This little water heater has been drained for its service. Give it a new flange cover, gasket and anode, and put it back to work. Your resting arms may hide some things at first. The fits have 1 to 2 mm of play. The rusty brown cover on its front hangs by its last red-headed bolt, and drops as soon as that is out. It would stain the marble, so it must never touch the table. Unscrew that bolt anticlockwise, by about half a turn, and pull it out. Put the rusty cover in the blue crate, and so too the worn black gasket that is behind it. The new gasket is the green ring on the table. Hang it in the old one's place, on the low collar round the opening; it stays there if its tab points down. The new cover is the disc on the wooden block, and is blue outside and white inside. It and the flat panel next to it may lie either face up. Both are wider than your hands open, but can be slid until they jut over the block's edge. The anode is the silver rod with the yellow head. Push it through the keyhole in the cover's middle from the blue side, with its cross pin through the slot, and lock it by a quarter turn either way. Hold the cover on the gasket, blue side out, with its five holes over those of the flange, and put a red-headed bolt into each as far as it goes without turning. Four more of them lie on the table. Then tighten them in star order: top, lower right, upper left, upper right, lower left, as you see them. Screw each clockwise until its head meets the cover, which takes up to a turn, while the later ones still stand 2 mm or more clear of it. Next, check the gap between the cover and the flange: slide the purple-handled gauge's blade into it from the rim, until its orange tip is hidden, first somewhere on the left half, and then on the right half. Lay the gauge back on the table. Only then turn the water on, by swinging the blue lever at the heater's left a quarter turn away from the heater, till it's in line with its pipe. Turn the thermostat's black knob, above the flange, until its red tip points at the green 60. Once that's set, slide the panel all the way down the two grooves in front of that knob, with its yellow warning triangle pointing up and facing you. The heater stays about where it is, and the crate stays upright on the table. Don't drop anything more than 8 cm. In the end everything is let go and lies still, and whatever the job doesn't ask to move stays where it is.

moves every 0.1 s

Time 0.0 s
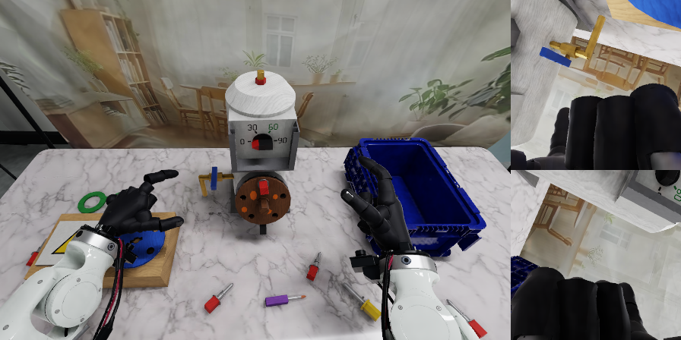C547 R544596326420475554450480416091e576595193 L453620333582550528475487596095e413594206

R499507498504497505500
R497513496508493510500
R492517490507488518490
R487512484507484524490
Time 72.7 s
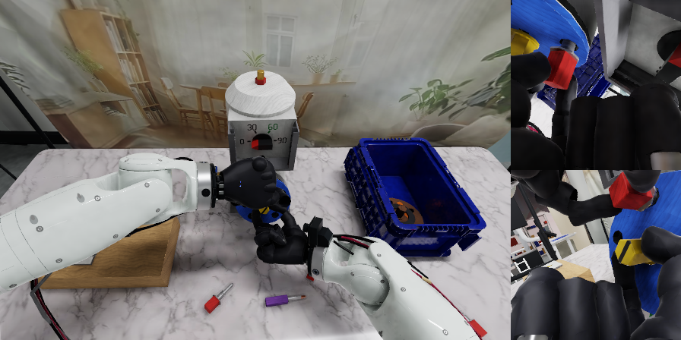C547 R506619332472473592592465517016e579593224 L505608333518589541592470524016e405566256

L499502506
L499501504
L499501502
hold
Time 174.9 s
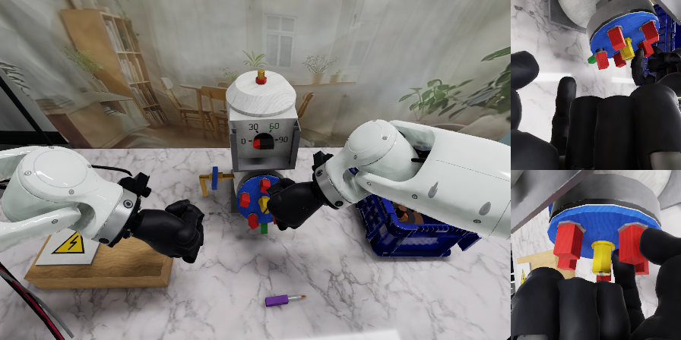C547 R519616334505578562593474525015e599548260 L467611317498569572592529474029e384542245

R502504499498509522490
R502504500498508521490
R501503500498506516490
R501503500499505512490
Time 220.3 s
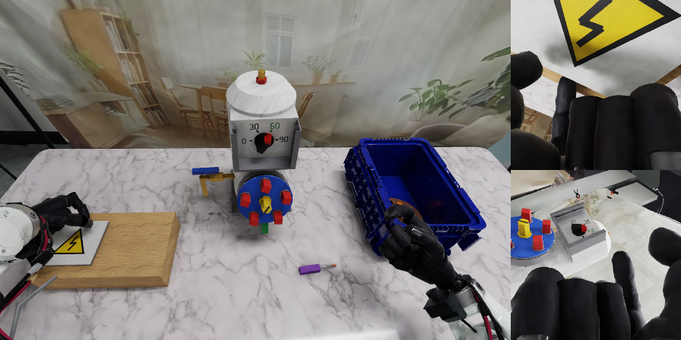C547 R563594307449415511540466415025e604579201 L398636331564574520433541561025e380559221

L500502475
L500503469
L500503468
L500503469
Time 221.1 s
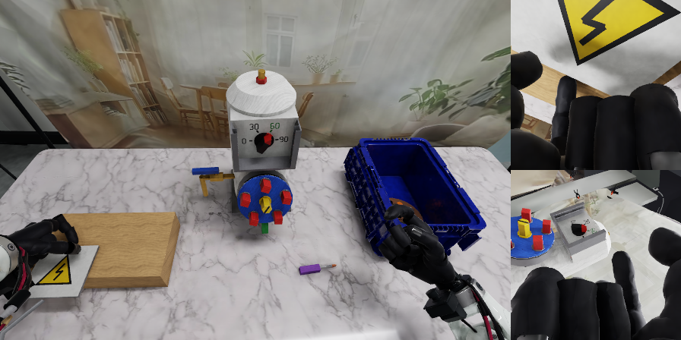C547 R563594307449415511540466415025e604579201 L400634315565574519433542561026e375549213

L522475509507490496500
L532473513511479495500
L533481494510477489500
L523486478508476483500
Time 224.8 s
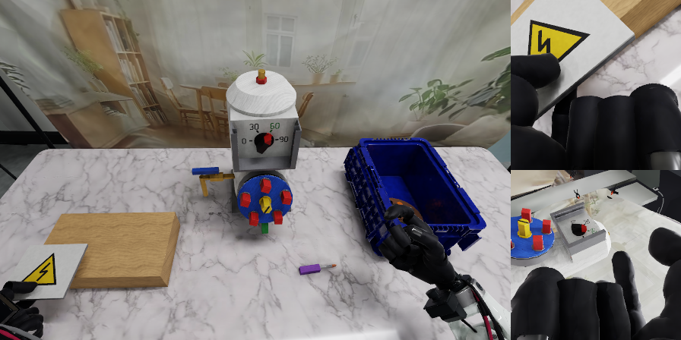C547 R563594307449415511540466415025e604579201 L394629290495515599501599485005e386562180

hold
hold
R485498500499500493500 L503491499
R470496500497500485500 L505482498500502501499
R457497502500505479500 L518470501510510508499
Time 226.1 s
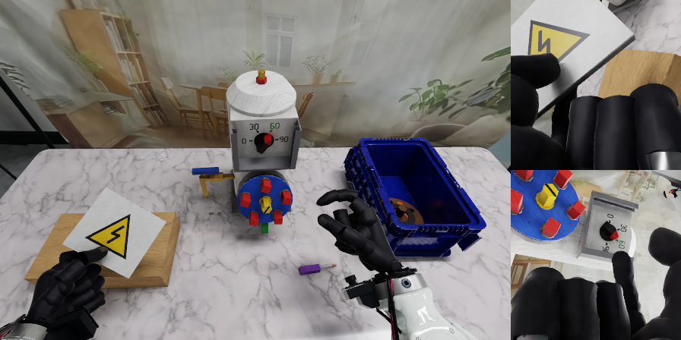C547 R531593312414454523486477404025e598584199 L438602300547472584467582546005e387567184

R498499500 L559485515515515509499
L560486515515515510499
L560485516515515510499
L560485516515516510499
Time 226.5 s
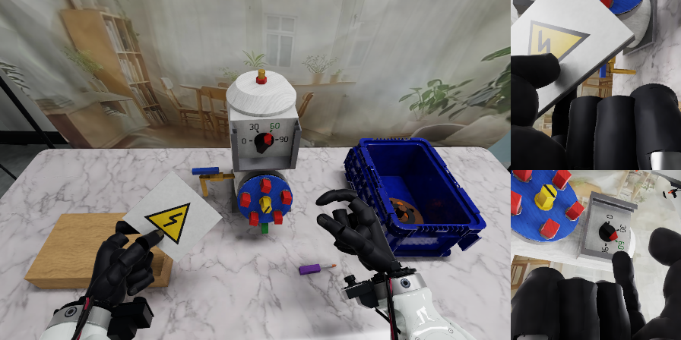C547 R530592312414454523487477404025e598584199 L462595306569466563468564570005e394579194

L560484516516516510499
L559484515517516511499e521523530
L559483516518517512499
L556482515518517513499
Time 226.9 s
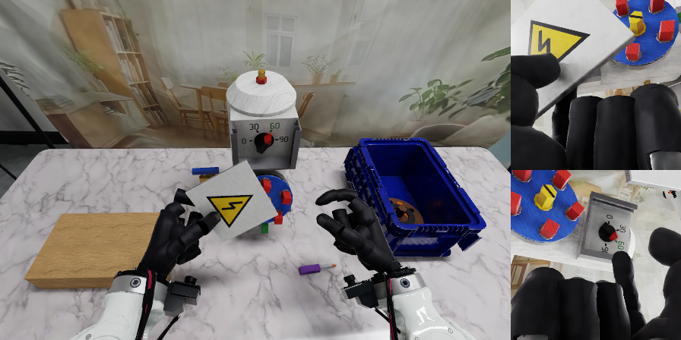C547 R530592312414454523487477403025e598584199 L486589311588467535478539590005e401587206

L554481514519517514499
L539486509514513510499
L524490505509509506499
L512495502504505503499
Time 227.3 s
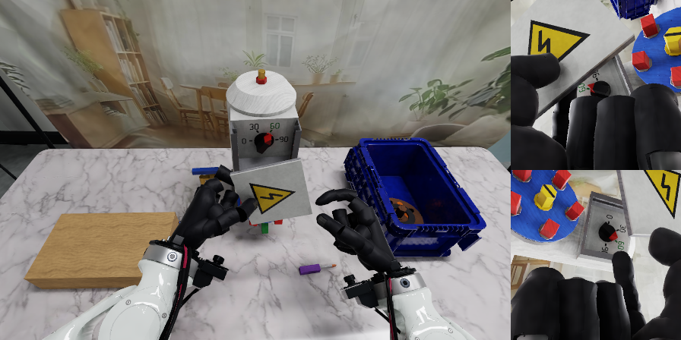C547 R530592312414454523487477404025e598584199 L500584314596475515490520597005e404588217

L504497501
hold
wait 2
R495495501
R489491503501501499500
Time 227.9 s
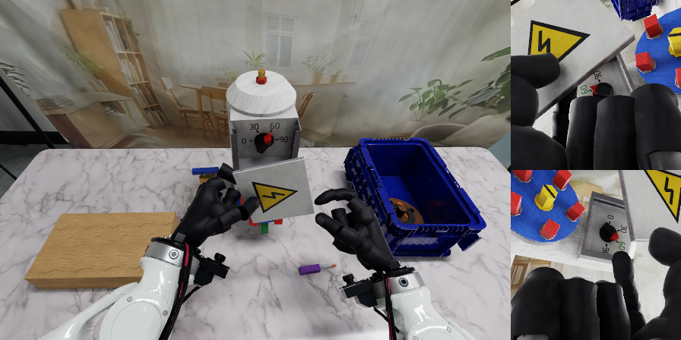C547 R530592313414454523486477404025e598585199 L501584314596475514491520598005e404588218

R486489503
R487491503
R488492502
R489492501
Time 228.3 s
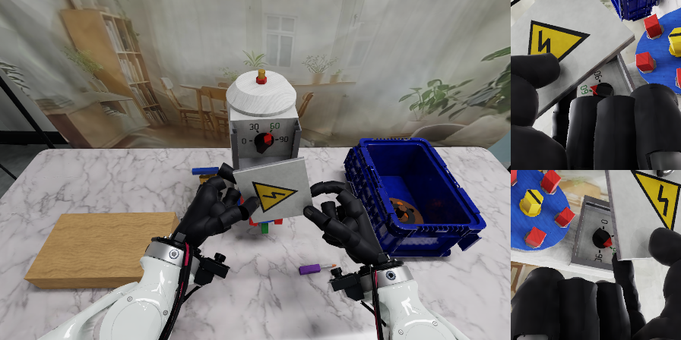C547 R524589314414455523485478404025e595587201 L501583314596475514491520598005e404588218

R490493501
R490493501
R494496500500500500472
R499499499500500499472
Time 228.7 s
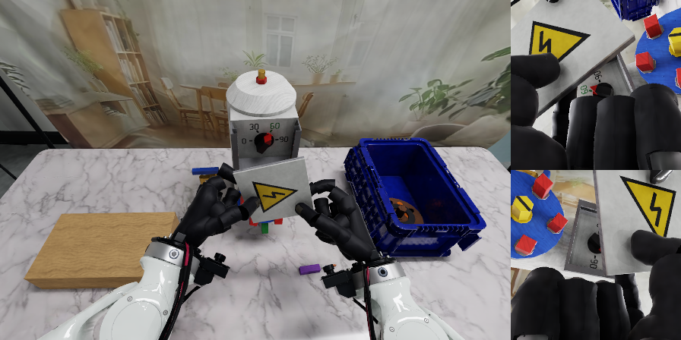C547 R521587314414454523485478404006e594588201 L501583314596475514491520598005e404588218

R501500500
hold
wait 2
L500500500500500500526
L500500500500500500526
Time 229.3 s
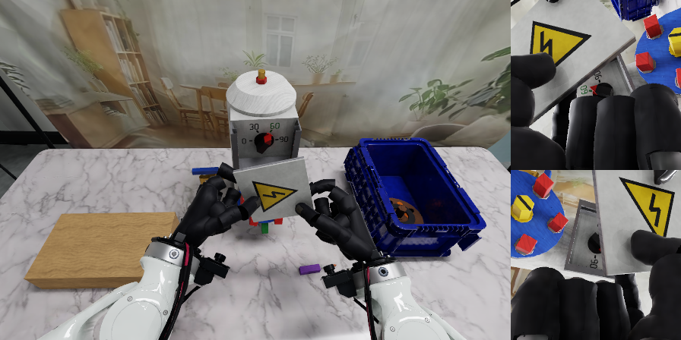C547 R521587314414455523485478404006e594588201 L501584314596475514491520598010e404588218

L500500500500500500515
hold
hold
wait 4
L490504500500499501500
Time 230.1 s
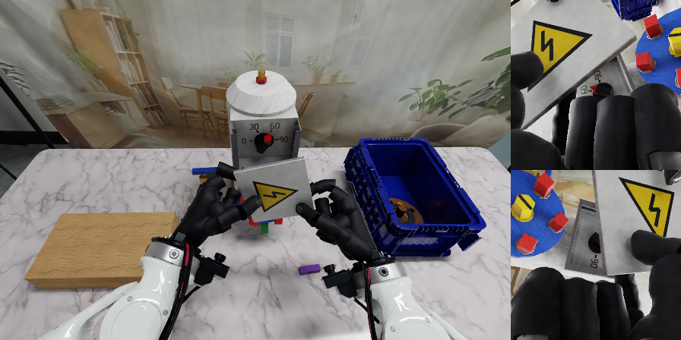C547 R521587314414455524485478404006e594587201 L501584314596475514491520598024e404588218

L480508500
L467513499499498502500
L461516497499497502500
R500488508506495494498 L450518495499492501500
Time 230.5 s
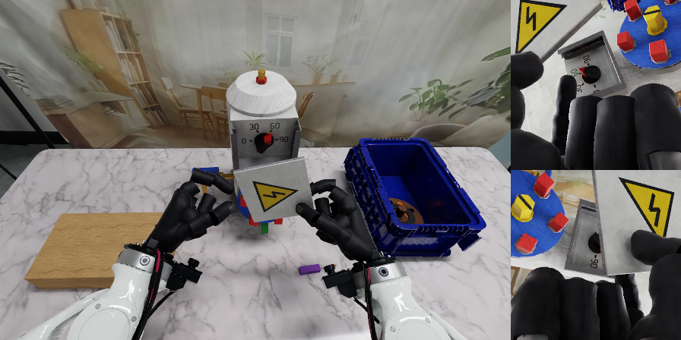C547 R521586315413456521486480403006e595587203 L487587314596476517487519597024e397583213

R501476517511490487498 L441521493499488501500
R500457529515487478498 L439522491499487501500
R496445533517485473498 L440521491499486501500
R494434535517488471498 L442520491499487501500
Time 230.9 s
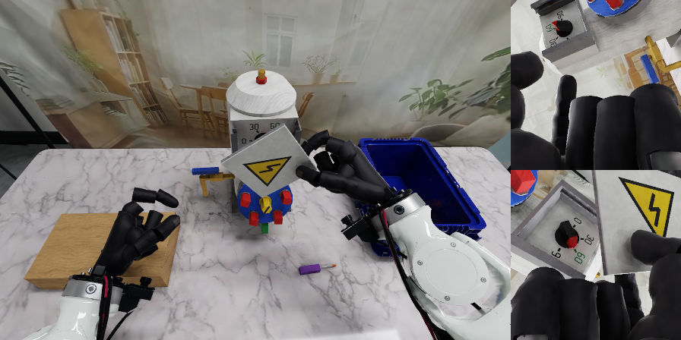C547 R519570325401486496504501400006e602580219 L463594311590475535469519593024e389576204

R492432536515491470498 L443519491499487501500e490485478
R489432533513494469498 L458513494499490501500e495491483
R488435533511498467498 L474508497500494500500
R486448529509503467498 L488503499
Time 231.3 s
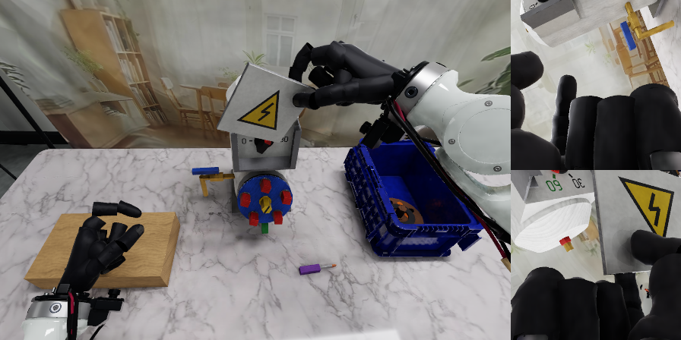C547 R515550337405529489514510402006e604568240 L449597309586475545459519589024e387572199

R485458527507507467498 L495503499
R490490519503513470498 L498502499
R496512514503519474498 L498501500
R498521505500511486498 L498501500
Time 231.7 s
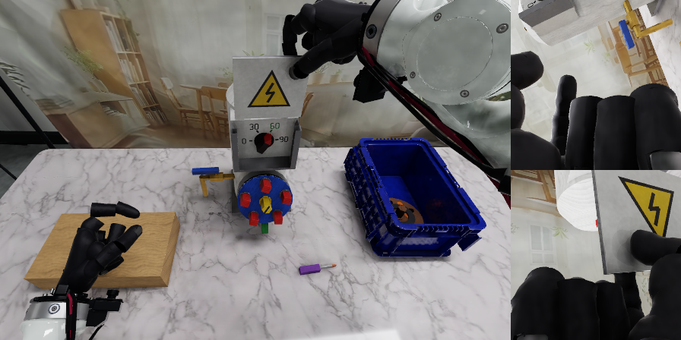C547 R514545347428568510498513401006e601555255 L448598309586475545458519589024e387572199

R497512500500502498498 L498501500
R503506503 L498501499
R502504501 L498501499
L499501500
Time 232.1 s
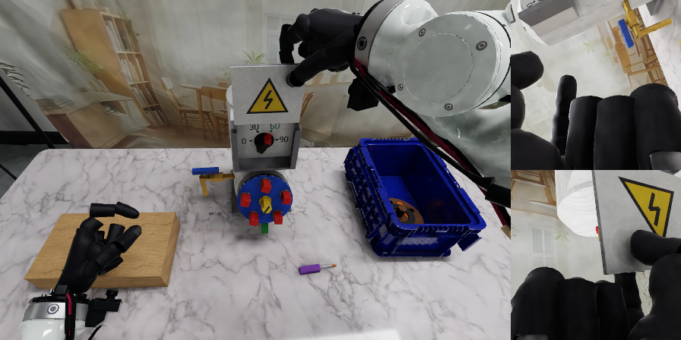C547 R513548346429570511497513401006e601555255 L448598309586475545458519589024e387572199

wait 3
R500503501
R500506501498500500498
R499505500
R498505500
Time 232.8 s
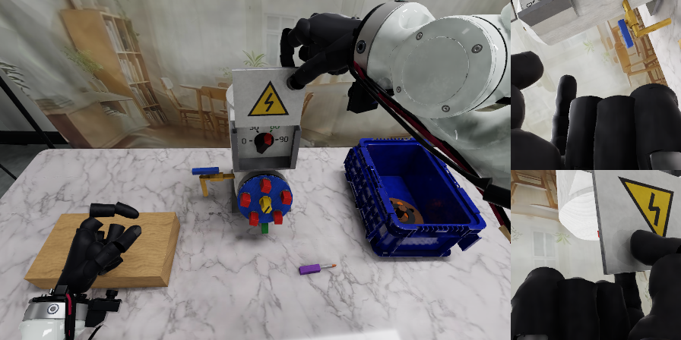C547 R513549347429570511496511401006e601555255 L448598309586475546458519589024e387572199

R498506500498500500498
R499506500
R499506500
R499507500
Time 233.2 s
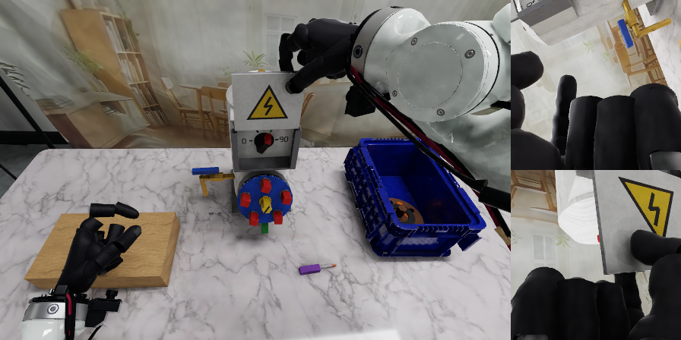C547 R513551347429570510496510401006e601556255 L448598309586475546458519589024e387572199

R499506500
R499506500
R500507500
R500506500
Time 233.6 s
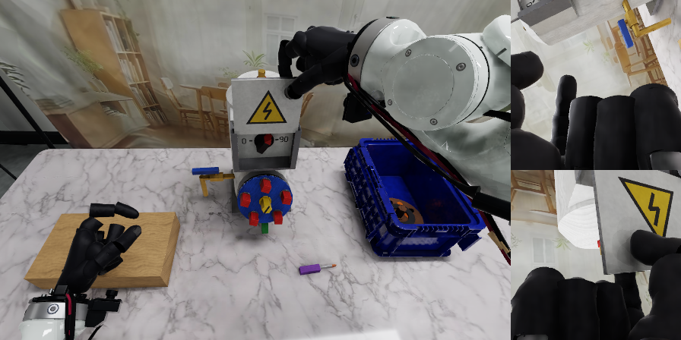C547 R513553347429570510496510401006e601557255 L448598309586475546458519589024e387572199

R500506500
R500507500
R500507500
R500507500
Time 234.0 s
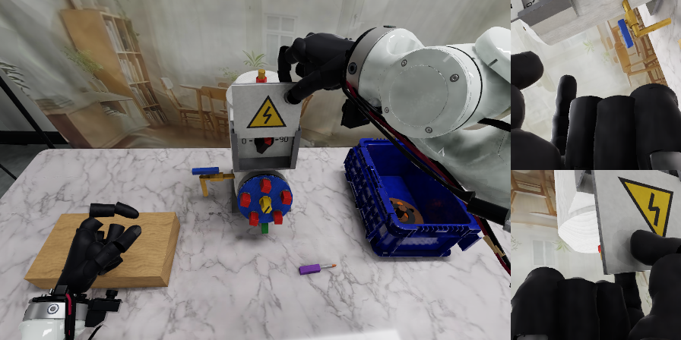C547 R513555347429570509496510401006e601558254 L448598309586475546458519589024e387572199

R500507500
R500506500
R500503500
hold
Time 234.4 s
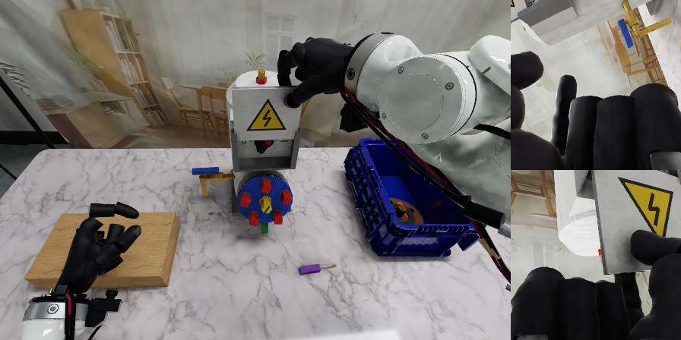C547 R513557347429570509496510401006e601558254 L448598309586475546458519589024e387572199

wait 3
R500509501
R500517500
R500523499
R500522500
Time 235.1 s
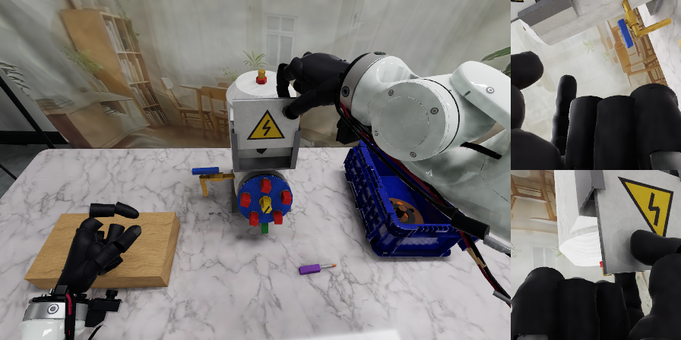C547 R513563347429570510496510401006e601560252 L448598309586475546458519589024e387572199

R500513500
R500512500
R500512500
R500514499
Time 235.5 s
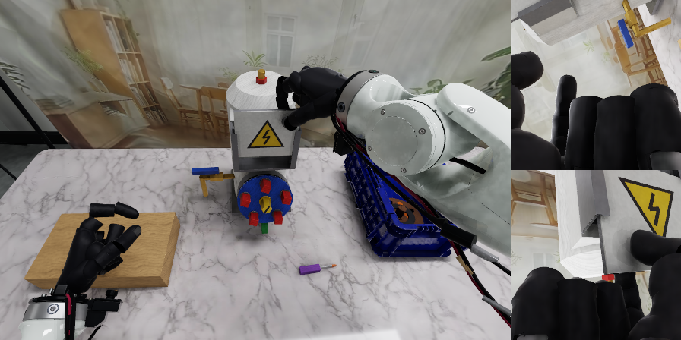C547 R513569347429570510496510401005e601562251 L448598309586475546458519589024e387572199

R500508499
R500506500
R500507500
R500508500
